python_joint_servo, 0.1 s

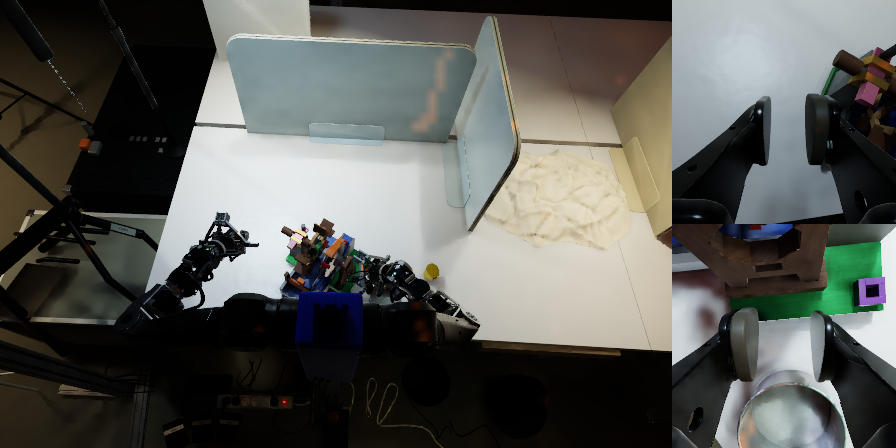R joints 18 37 -49 91 35 17 -37, 273 -81 93, 30 51 -81, 82 -57 -5, 35. L joints -7 -68 24 110 -77 19 31, 320 271 238, 67 -19 -71, -9 -98 17, 24. Camera -200 -13 1278, 48 1 -88, 4 -100 1
right.servo_j([0.315, 0.651, -0.849, 1.581, 0.604, 0.289, -0.653])
right.gripper.move(0.035)
left.servo_j([-0.114, -1.180, 0.427, 1.911, -1.346, 0.324, 0.550])
left.gripper.move(0.024)

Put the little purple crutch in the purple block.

right.servo_j([0.418, 0.636, -0.821, 1.492, 0.705, 0.242, -0.858])
right.gripper.move(0.024)
